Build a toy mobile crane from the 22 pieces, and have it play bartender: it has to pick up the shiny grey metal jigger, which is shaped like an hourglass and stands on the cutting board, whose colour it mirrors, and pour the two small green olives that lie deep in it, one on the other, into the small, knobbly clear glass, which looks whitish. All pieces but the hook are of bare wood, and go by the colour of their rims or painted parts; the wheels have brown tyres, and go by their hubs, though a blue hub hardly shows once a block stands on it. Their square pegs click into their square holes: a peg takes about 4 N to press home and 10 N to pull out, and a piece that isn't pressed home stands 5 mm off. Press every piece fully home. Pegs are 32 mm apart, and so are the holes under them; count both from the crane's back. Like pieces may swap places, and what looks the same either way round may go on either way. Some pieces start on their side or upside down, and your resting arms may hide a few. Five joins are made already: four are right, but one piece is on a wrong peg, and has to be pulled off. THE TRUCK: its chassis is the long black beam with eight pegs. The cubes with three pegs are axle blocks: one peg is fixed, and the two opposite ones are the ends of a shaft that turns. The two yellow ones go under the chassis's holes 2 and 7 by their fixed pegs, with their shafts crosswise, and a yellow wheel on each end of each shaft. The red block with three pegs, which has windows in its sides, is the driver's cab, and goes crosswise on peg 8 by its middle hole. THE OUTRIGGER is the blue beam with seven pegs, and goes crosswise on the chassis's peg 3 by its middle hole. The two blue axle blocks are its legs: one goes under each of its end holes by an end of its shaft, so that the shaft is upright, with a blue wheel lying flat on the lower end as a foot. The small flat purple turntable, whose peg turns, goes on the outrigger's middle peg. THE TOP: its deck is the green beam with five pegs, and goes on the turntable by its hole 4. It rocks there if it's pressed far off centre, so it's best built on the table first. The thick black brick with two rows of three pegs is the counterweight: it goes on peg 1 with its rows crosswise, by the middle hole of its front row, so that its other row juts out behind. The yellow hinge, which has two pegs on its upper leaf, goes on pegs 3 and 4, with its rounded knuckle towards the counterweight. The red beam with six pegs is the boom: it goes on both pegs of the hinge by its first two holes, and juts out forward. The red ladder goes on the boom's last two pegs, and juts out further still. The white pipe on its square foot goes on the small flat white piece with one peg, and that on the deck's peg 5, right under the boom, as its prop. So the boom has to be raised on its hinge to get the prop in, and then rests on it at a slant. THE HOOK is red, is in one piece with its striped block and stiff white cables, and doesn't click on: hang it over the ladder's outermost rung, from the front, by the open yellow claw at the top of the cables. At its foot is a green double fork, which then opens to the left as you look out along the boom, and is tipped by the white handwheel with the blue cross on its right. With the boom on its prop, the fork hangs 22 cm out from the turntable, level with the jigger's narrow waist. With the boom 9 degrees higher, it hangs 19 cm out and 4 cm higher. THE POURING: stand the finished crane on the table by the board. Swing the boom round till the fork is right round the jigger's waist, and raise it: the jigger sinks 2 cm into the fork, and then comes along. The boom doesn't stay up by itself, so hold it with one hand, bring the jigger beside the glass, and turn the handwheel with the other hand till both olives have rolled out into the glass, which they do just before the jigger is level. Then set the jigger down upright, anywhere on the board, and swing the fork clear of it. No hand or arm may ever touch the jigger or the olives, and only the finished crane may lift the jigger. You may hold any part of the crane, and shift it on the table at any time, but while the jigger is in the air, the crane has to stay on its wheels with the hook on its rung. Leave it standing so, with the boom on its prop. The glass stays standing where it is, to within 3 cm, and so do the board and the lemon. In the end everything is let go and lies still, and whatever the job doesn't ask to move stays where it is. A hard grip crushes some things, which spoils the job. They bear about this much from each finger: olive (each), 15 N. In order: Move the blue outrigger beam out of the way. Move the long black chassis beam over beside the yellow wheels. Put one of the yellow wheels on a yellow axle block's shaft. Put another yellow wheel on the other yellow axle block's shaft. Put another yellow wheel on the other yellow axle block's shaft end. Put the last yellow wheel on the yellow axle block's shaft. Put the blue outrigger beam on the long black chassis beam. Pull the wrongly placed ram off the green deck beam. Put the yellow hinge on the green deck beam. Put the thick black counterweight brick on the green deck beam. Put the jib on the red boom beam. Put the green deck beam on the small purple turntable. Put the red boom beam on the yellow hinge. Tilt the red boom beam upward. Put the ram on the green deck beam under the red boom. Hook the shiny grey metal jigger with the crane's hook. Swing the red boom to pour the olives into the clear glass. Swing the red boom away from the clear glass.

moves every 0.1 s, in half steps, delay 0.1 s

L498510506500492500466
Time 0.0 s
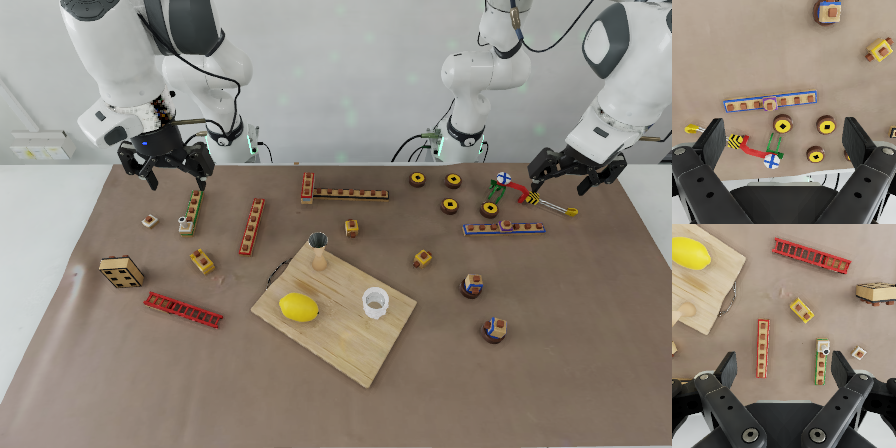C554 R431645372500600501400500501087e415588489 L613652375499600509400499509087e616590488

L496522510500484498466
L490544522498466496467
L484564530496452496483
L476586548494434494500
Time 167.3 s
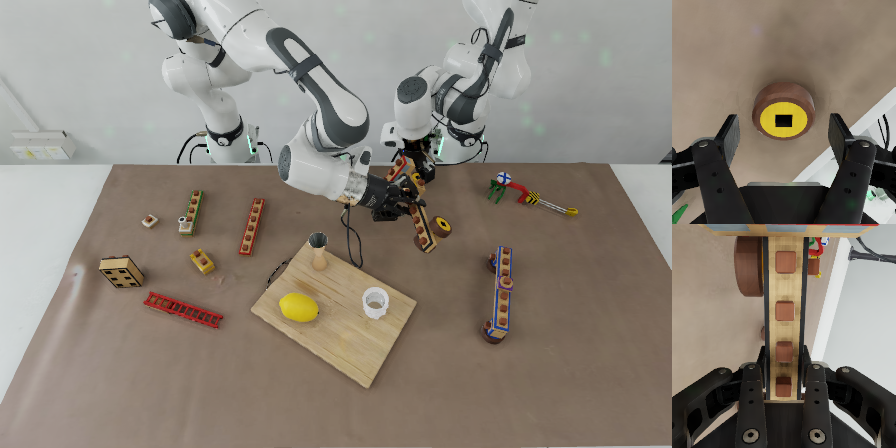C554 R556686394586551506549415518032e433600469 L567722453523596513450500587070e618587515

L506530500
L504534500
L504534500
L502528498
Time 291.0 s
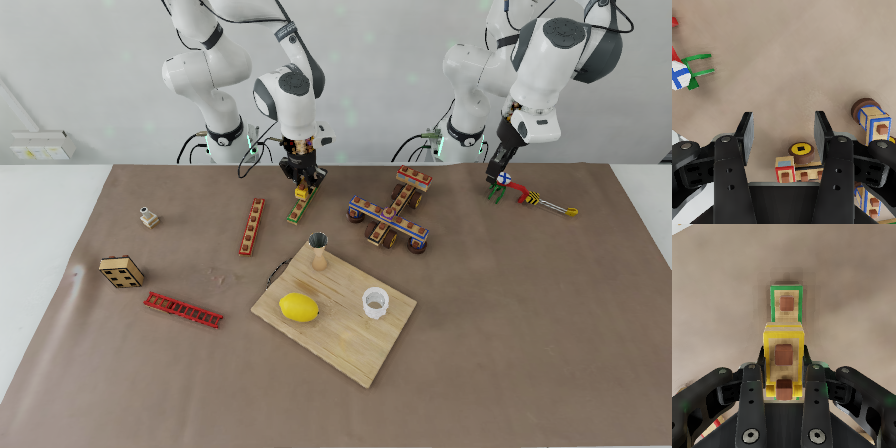C554 R483718435500600501592501460032e420586512 L600675409501600501436501423049e634590523

R504508498
R504504498
R504500498
R504498498
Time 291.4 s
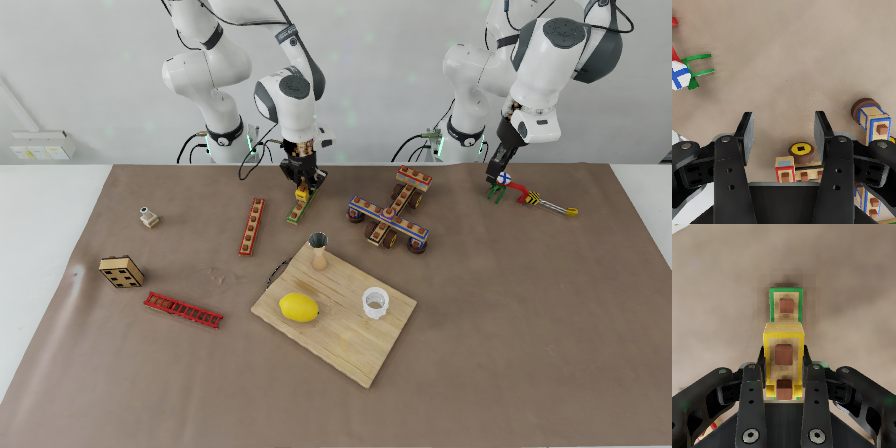C554 R484719436500600501592501460032e420586510 L600675409501600501436501423049e634590523

R502498498
hold
R500500498
hold
R500502500
hold
R498504500
R498504500
R498506498
R498508498
R498508498
R498508500
R496508500
R496508500
R496508500
R496508500
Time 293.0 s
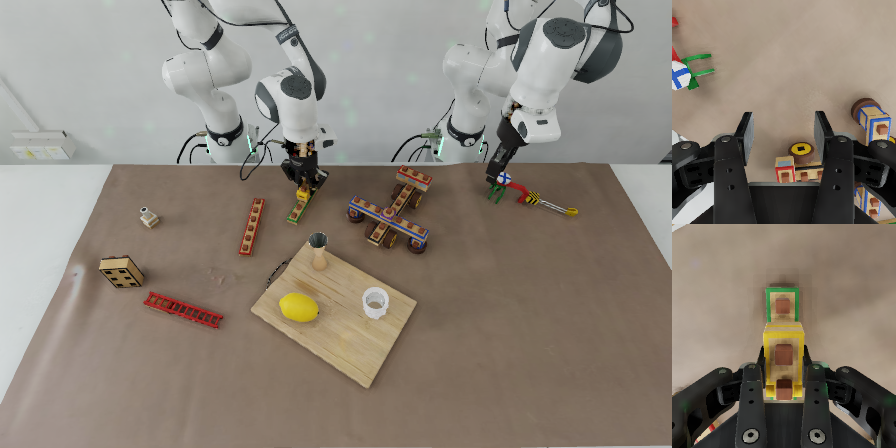C554 R484719435500600501592501460032e421586510 L600675409501600501436501423049e634590523

R496508500
R496508500
R498498500
R500490500
R498484500
R496478500
R496478500
R494480502
R494482502
R492482504
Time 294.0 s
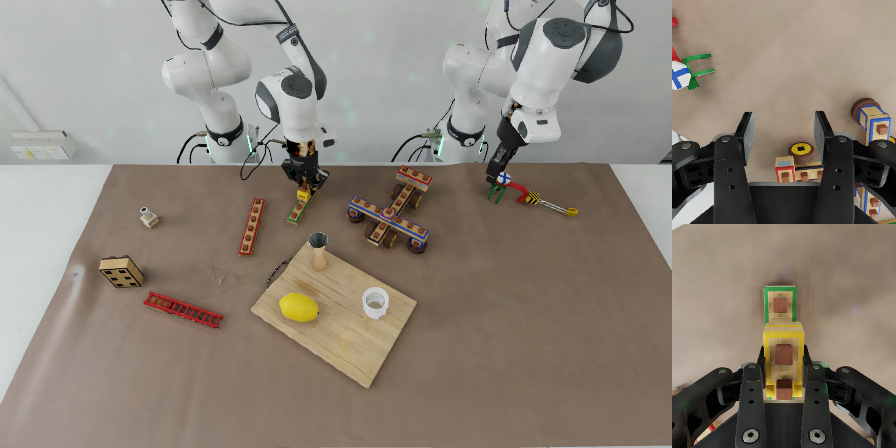C554 R485719435500600501592501460032e421586510 L600675409501600501436501423049e634590523

R492482504
R492482504
R494482502
R494484502
R492488500
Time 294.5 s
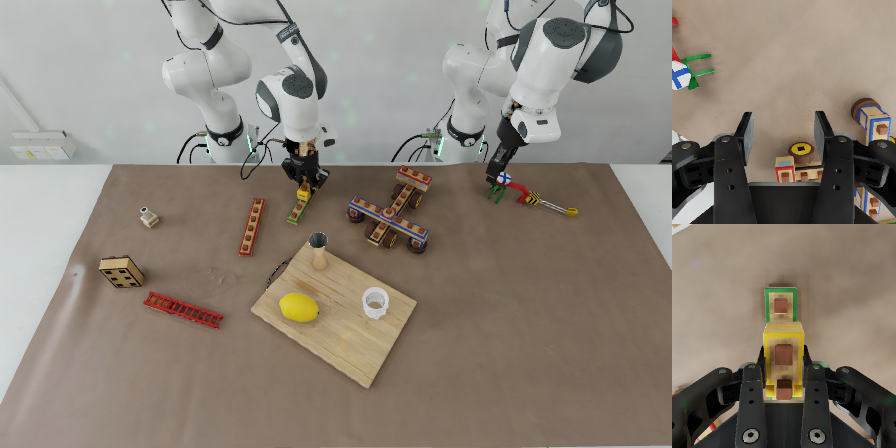C554 R485717435499600502592502461032e420586510 L600675409500600501436501423049e634590523

R492490502
R494496502
R496500504
R498504504
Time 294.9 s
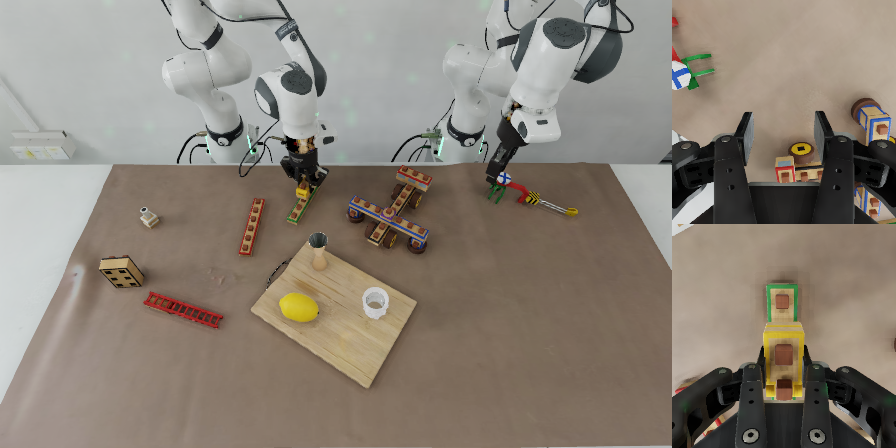C554 R484716435499600501592501460032e420586512 L600675409500600501436501423049e634590523

R498506504
R500504504
hold
hold
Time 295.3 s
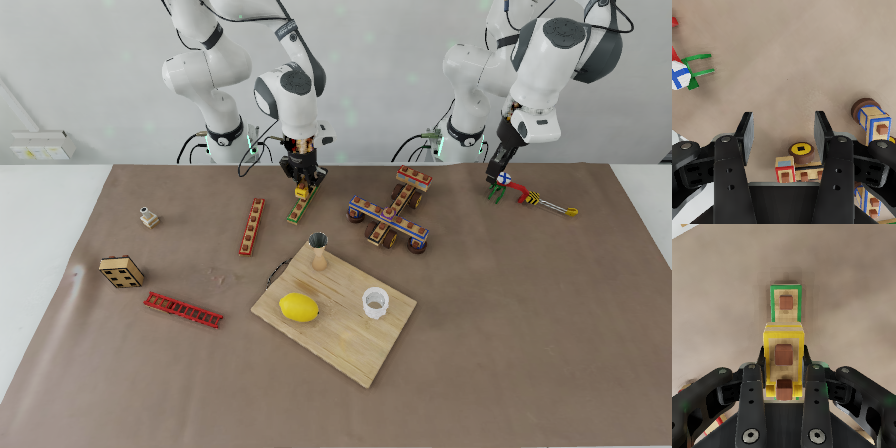C554 R483716435498600501592502460032e420586512 L600675409500600501436501423049e634590523

R504500500
R504500500
R504500500
hold
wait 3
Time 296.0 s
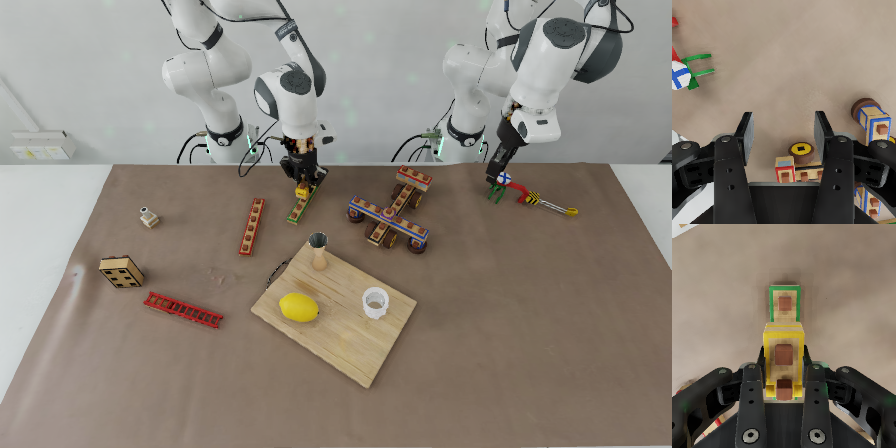C554 R484716435499600501592501460032e420586512 L600675409500600501436501423049e634590523

hold
R500502500
R500506500
R500508500
R500508500
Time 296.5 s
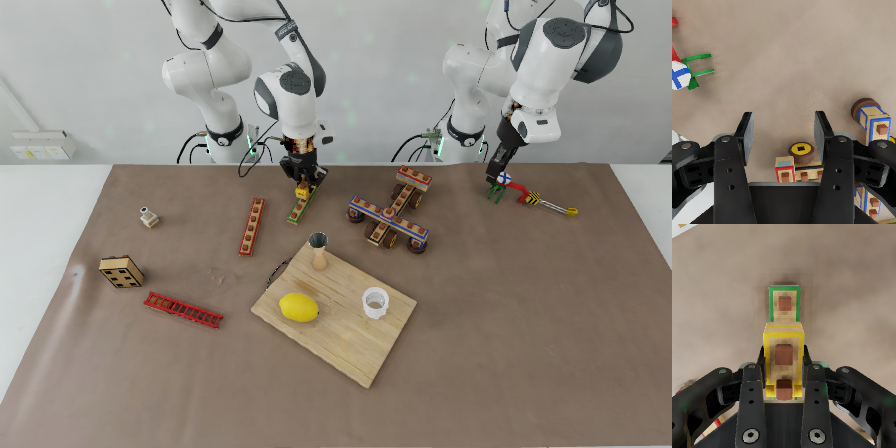C554 R484717435499600501592501460032e420586512 L600675409500600501436501423049e634590523

R500508500
R502508498
R502508498
R502510498
